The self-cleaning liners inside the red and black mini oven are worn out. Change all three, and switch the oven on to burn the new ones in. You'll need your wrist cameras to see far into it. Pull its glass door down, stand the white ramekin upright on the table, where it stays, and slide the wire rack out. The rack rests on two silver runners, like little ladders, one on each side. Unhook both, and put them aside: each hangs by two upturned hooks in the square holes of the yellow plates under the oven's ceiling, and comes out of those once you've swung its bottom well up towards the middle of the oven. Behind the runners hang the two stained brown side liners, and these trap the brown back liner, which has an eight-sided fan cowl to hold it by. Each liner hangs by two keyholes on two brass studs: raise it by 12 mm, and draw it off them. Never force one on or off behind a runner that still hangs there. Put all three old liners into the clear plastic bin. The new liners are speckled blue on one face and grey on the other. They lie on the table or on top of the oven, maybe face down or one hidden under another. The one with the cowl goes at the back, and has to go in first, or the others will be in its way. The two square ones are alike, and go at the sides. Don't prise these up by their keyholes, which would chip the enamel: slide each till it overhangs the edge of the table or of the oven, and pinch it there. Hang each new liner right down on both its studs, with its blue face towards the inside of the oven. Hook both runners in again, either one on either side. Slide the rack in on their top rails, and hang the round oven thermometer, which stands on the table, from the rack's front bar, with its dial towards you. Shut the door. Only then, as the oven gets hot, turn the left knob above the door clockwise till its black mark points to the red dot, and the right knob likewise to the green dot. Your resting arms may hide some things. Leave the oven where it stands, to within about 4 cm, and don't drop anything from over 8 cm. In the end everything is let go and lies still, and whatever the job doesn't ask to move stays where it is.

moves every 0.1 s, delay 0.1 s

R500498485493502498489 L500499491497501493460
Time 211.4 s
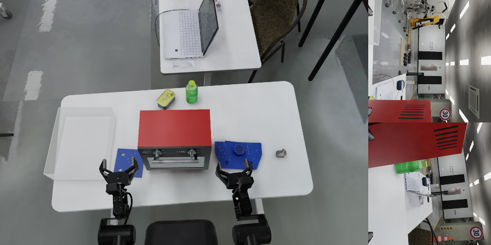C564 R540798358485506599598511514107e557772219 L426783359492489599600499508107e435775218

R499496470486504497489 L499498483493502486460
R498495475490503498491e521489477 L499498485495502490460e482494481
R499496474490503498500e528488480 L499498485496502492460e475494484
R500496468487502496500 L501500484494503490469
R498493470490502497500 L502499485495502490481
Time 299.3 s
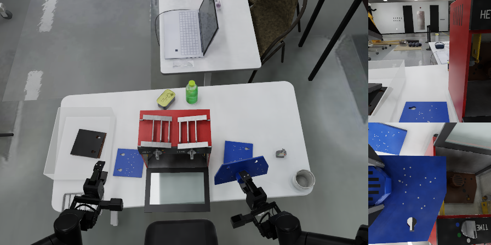C564 R548788335461526588494404526050e621716253 L416785344512534593495594467059e364722237

L537508492504504498500
L536510494504504498500
L535512497504504498500e517538493
L535514498504504498500e519537494
L534517498503503498500
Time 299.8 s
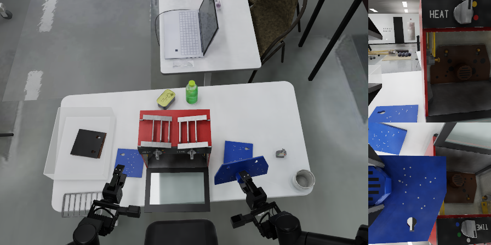C564 R548788335461526588494404525050e621716253 L433788343520525595495597475059e369737235

L522512499
L523510500502503499500
L529512501504504499500
L535516500505505498500
L523511500503503499500
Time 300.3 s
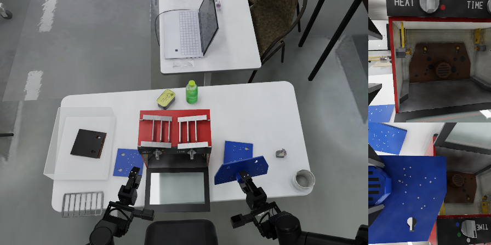C564 R548788335461526588494404525050e621716253 L449795343527518595496598483059e379750236

L523511501503503499500
L529512502504504499500
L536515502504504498500
L523510502503502499500
L522509508502502499500
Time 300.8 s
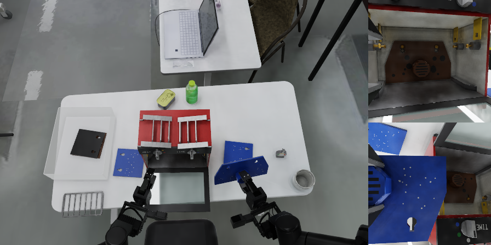C564 R548788335461526588494404525050e621716253 L462801344533511594497599489059e388759239

L525511514503503499500
L528510516504504499500
L522509522503502499500
L519507529502501499500e526513517
L519506533502501499500
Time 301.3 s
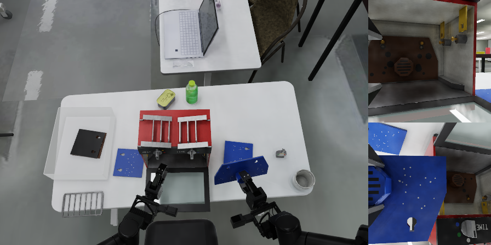C564 R548788335461526588494404525050e621716253 L473805353537506593498600494059e398766246

L510504521
L509503522502500500500
L512505528
L515504533502501499500
L511502524
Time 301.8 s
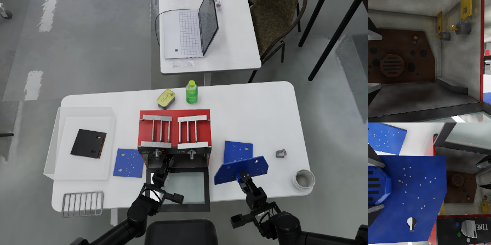C564 R548788335461526588494404525050e621716253 L478808365538504592499600497059e407769254

L508503520
L508503518
L508502517501501500500
L507502514
L505503512
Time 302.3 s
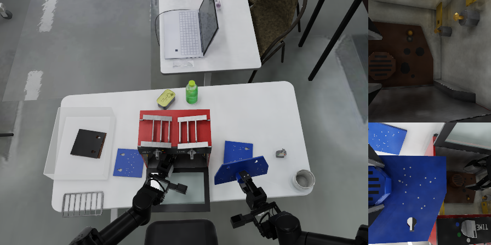C564 R548788335461526588494404525050e621716253 L482809375539502592499600498059e415769262

L505502509
L504501507
L504501507501500499500
L503502507
L503502507
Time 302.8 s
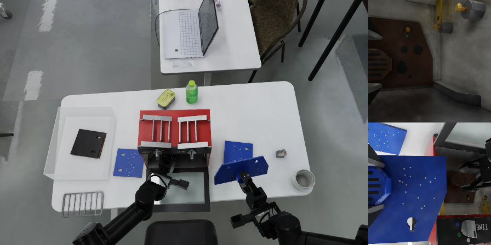C564 R548788335461526588494404525050e621716253 L484810379539500592500600500059e419768266

L502501505
L502500502
hold
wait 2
L501501512
L501501522
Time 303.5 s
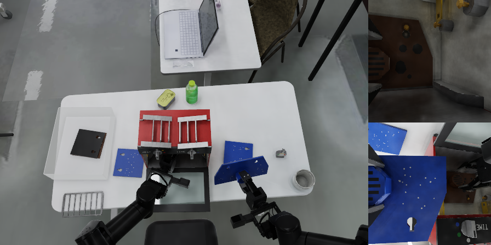C564 R548788335461526588494404525050e621716253 L485810381539501592500600499059e421768268

L500497520
L499497514
L499500513
L500499509500500500460
L500498504500500500460
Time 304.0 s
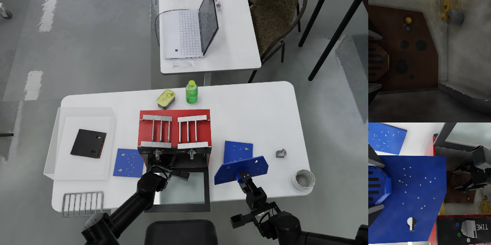C564 R548788335461526588494404525050e621716253 L485810389539501592500600499050e426765274

L500499501500500500460
L500499501500500500460
L500499501500500500460
L500497500
L500495500
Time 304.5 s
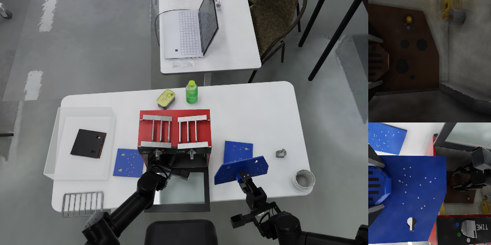C564 R548788335461526588494404525050e621716253 L485810389540501592500600499050e425765274

L499492498
L499492495
L499496494
L500501493e493499500
L499502493e493499500
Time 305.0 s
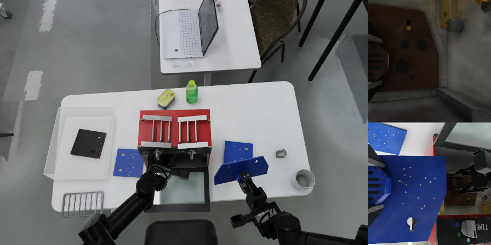C564 R548788335461526588494404525050e621716253 L484808387539501592500600498050e423766272

L501499493
L500498493
L500500492
L500501494
L500502497
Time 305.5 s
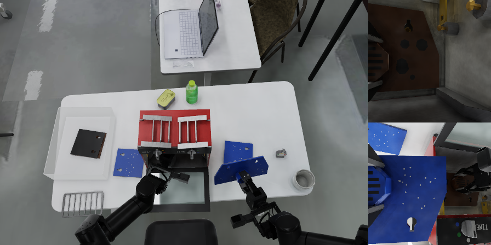C564 R548788335461526588494404525050e621716253 L485807385539501592500600499050e420766271

hold
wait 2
L500500484
L499499469
L499502460
L499503473
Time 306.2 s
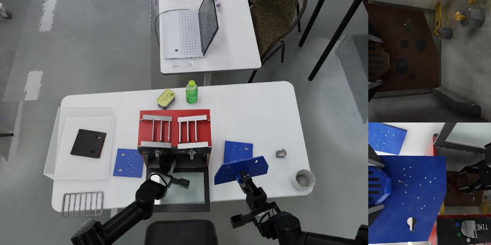C564 R548788335461526588494404525050e621716253 L485807375539501592499600500050e415767265

L499501473
L498498468
L500501461
L500502473
L498500473
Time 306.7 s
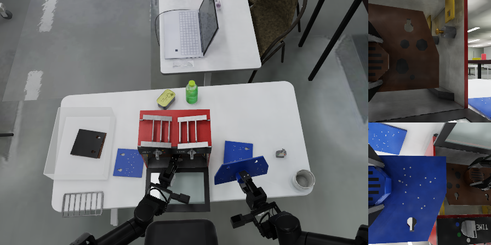C564 R548788335461526588494404525050e621716253 L485807361540501592500600499050e409769255

L495497468498500500490
L495499461497501499490
L497499475
L491496478497500500490
L485490474495499500490
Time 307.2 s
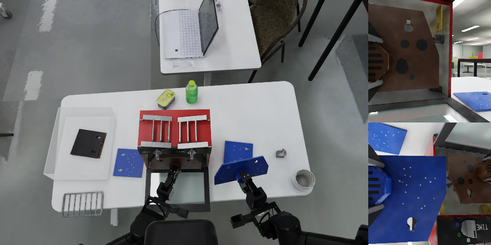C564 R548788335461526588494404525050e621716253 L483805348540504592500600496050e402768246

L481489468493499500490
L489493480496500500490
L483492487496498497490
L474489487494496494490
L471488485493495494490e479486478
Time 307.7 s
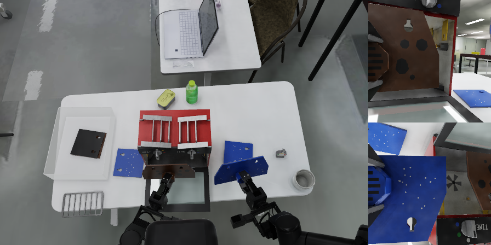C564 R548788335461526588494404525050e621716253 L475801338538511592504599487050e393763239

L470488488493494494490e481486478
L466488491492492492490
L466488493493493492490
R486504501501500500490 L468487493494493492490
R471508502503500501490 L467487492493493492490
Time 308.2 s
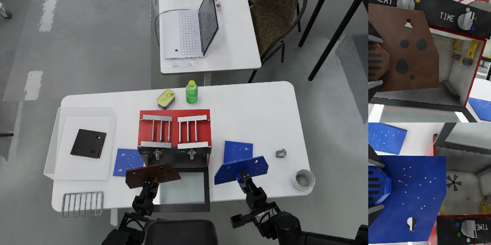C564 R547789336462525589493403524050e619719255 L458795332528519594521594475050e382754229

R462510500503499502490 L468487493493493493490
R462511500503500502490 L467486493494493493490
R462511501503500501490 L466486493494493492490
R461511500502500501490 L467487493494493493490
R461511500503500502490 L468487494493493493490
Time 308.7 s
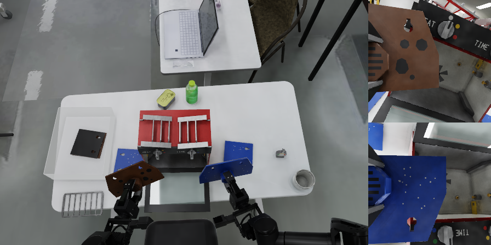C564 R530793337462519590495402519050e611734263 L441789329518527595539586468050e373741224

R461510501503500502490 L468487494493493492490
R462510500503499501490e474533508 L469486495494494493490
R462509501503499501490e472532505 L470490498494494493490e487468496
R463513501502501502490 L470492502493493493490e491474493
R463511501503501502490 L470494503493492493490
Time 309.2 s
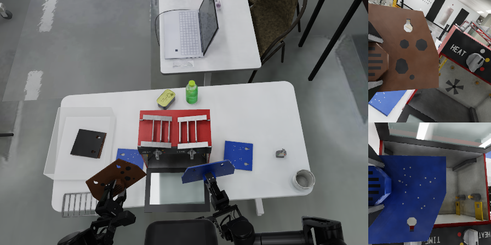C564 R512798337462513592496401513050e598749268 L425784327511537592556574464050e366726222

R462509504504501501490 L473494507494493493490
R462510506503502501490 L473497510493493492490
R462509507503503501490 L472497513494492493490
R465508511504505501490 L472498520494491492490
R468509515504507501490 L472500525494491491490
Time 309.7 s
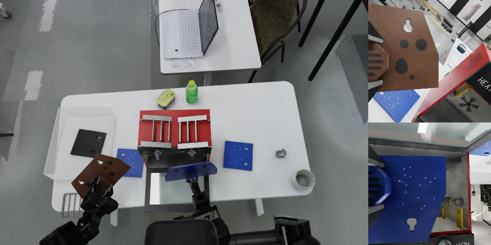C564 R495802340467506594498400506050e580761271 L412785331505548588571560463050e366724217

R472508515503506501490 L475496527496492493490
R476508518502506501490 L477497528496493494490
R480507523502507501490 L478499531495493493490
R481506525503507501490 L477500532495492493490
R487504529502504501490 L478498533495492493490
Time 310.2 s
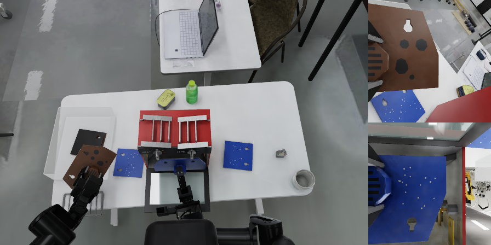C564 R484806350478500598499400500050e561767273 L399787343500557582584545469050e367728224

R495503533 L478499533495492492490
R502500537 L478497534496493493490e504513524
R502498538 L477498533496492493490
R502499538 L478498534495492492490
R502498538 L479498533495492492490
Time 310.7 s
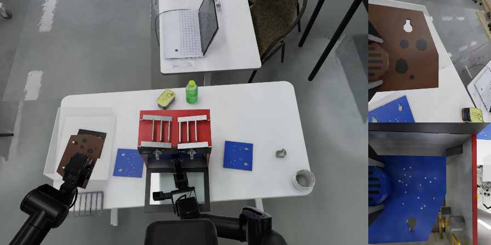C564 R483808367479500598500400500050e552765278 L388790357498566575593530477050e368734236

R502499539 L479497534496492492490
R501499539 L479499534495492491490
R501498538 L479500533495492492490
R501497522 L483506531495492492490
R500497508 L487515528494492492490
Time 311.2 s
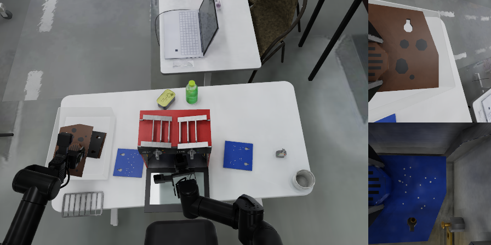C564 R483808383479500598499400500050e546761284 L376793370497574567598514488050e373739252

L491515522494494494490
L496518517495496495490
L499526514495496495490
L501533512493496495490
L502519509496498497490
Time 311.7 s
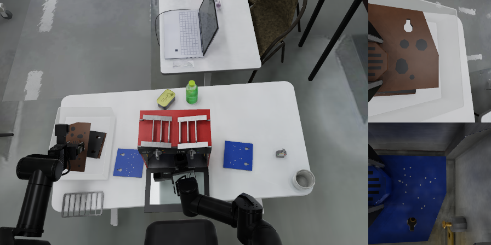C564 R483808383479500598499400500050e545761285 L373808377499582557600504496050e380742265

L501514508498499497490
L500517507497498497490
L501521505496498498490
L502515507498499498490
L501510505499499498490
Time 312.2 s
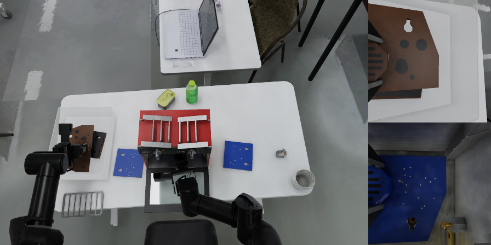C564 R483808383479500598500400500050e545761285 L373817380501585553600500498050e386743273

L501508503
L501506503
L501507502
L501506502
L501506501
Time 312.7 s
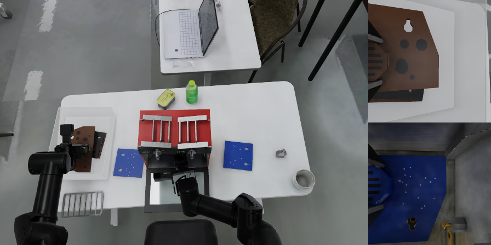C564 R483808383479500598500400500050e545761285 L373821380501585552600499499050e388744275

L501506501
L501504501
L501502501
hold
L500499502
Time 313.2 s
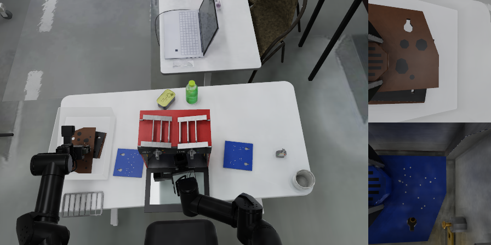C564 R483808383479500598500400500050e545761285 L373823380501585552600499499050e389745276

L501498502
L501498502
L501498501
hold
hold
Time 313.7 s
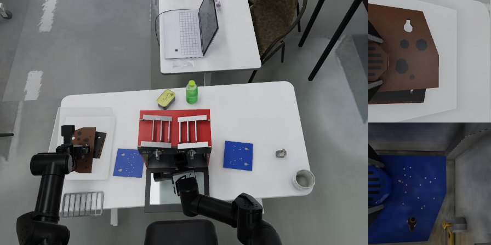C564 R483808383479500598500400500050e545761285 L374823381502585553600499499050e389744276

hold
hold
R500500504 L499500500499500500521
R500500508499499501490 L499500500499500500521
R501499510 L500500500500500501518
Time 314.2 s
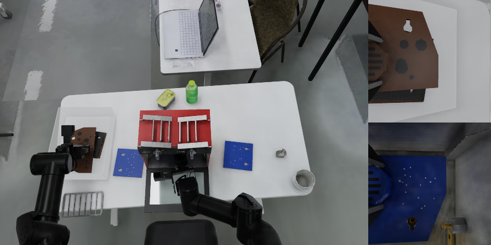C564 R482808385479501598500400501050e544761285 L373822381502585553600499499065e389744276

R502499510 L501503498500500500505
R502500510 L500503498
R500500510
R501501506 L500490494
R500502502 L500480488
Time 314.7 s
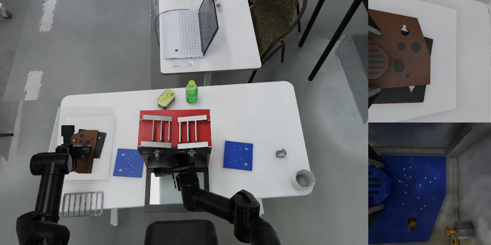C564 R483808389478501598500400501050e542759287 L374821380502585552600498499069e388744274

R500504500 L497473484
R500505499 L497472482
R501506499 L498469484
R501506499 L497470487
R501505499 L498473489
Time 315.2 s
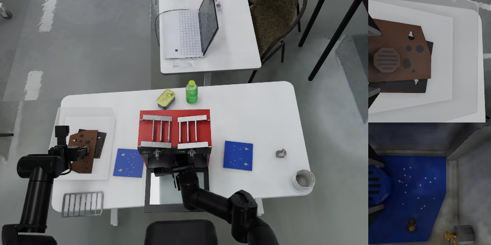C564 R482809389478500598500400501050e541759287 L374808373502585552600498499069e381743267

R501503499 L498485494
R501502499500500499514 L498489495
R501502499500500499510 L499489494
R501502499500500500508 L498486495
R501502498 L499489495
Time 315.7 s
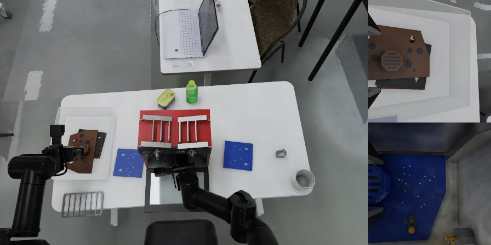C564 R482810389478500598500400500058e540759286 L374799370502585553600498499069e378741263

R501502498 L499492496
R501502499 L499493496
R503503499 L499493496
R502502499 L499493497
L499493497
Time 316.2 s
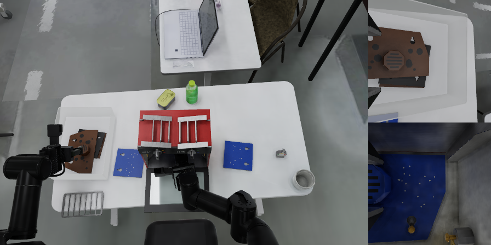C564 R482810389478500598500400500058e540759286 L374795368502585553600499499069e377740262

L499496498e494492498
L499498499e495492499
Re499497504 L497500499
Re499497504
R499496502
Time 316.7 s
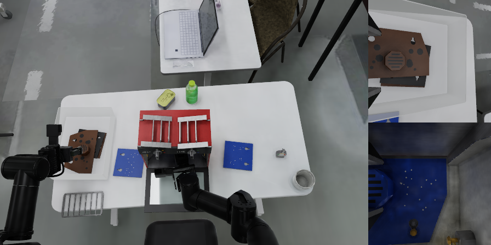C564 R483811389478501598501400501058e540759287 L374794367502585553600499499069e375738261

R500499501
hold
hold
hold
hold
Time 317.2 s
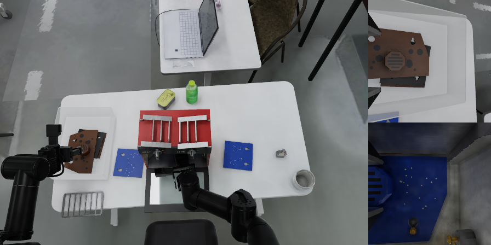C564 R483811389478501598500400501058e541759287 L373794367502585553600499499069e375738261

R498499488
R498498476
R499500466
R501501462
R501501467
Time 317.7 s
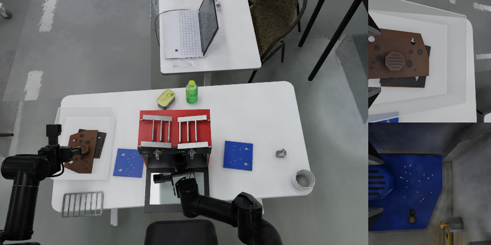C564 R482808378478500598501400500058e547761284 L373794367502585553600499499069e375737261

R501501467
R501498465 Le497494500
R500499463 Le496493500
R506499464498502502500
R512497464497504505500
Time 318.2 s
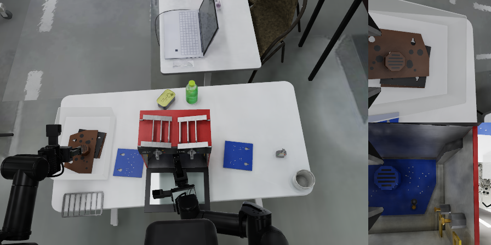C564 R483806363479500598501400500058e555765279 L373794367501585553600499499069e374736261

R521496470494506510500
R530495476493509513500
R531496483494509511500 L515503498500501500491
R525499486494507510500 L528505495501501500491
R522498488494506509500 L539508493502502499493
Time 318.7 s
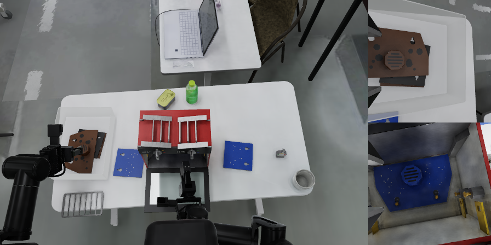C564 R494803351490507599520403509058e565768269 L378794367501584553600499499062e375738260

R516499492496504506500 L527507494
R516499492497504506500 L527507494
R519498491496506507500 L531506494501501500500
R521497489495506508500 L540508493502502499500e507513494
R515499491496504506500 L527507494
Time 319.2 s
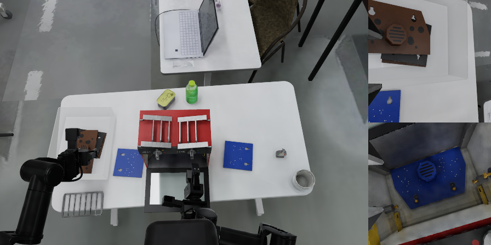C564 R501801348497513599532406513058e570769262 L392796366502583556600499497060e379744258

R516499491496504506500e507502482 L526508493500502500500
R518497490496506508500 L532507493501502500500
R520497488495506509500 L541508492
R514500491496504506500 L528507494
R516499492496505506500 L527509496501501499500
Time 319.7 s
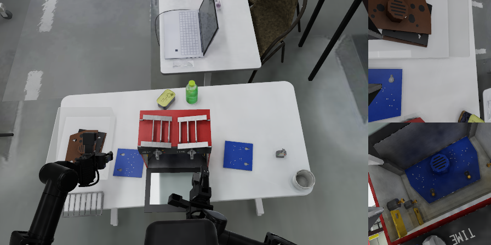C564 R510798345503520598546413516058e575770253 L408800363503582557600499495060e383751257

R520498490495506509500 L530512497502501500500
R523496488495507510500 L537516494501502499500
R525498488494507510500 L531522500501502499500
R525498490494508511500 L525528506
R523499492495507509500 L520528505
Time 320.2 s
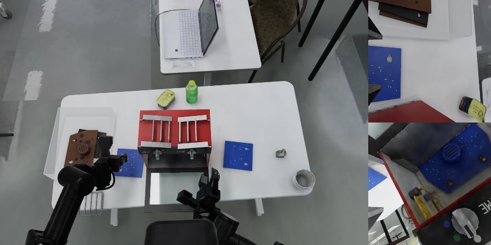C564 R521796341510530595562424518058e578769245 L421808365504580560600500494060e390756258

R519501494495506509500 L515527509501501499500
R519502496495506509500 L511530512
R520501498495506509500 L511535512
R512502498496504507500 L509523508
R516503502496506509500 L505509503
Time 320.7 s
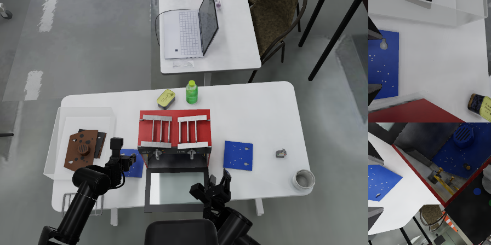C564 R529796340514540591574434517058e579769237 L426822370505579560600499493060e395759261

R521506505494508512500
R527507511493509513500
R525510514493509514500
R525513520494510513500
R523516523494510512500
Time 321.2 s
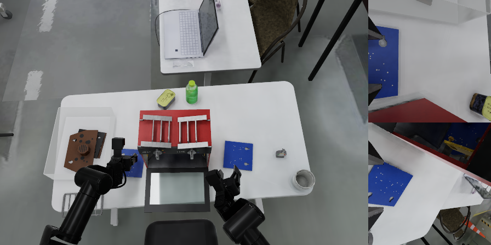C564 R539800345516552584587453514058e575770235 L426822370505579561600499493060e396760262

R514509517496506508500
R514509519497506508500
R516514523495507510500
R517512523496507509500
R515511524496507510500
